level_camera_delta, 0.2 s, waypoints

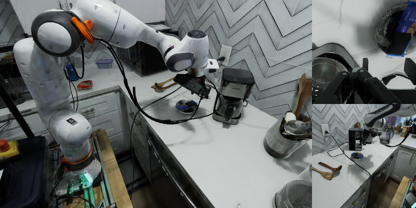R 212 437 688, 20 94 27, -65 -8 76, 58. Camera 579, -1 58 81, 100 2 0

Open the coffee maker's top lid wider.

R518487469512489489501
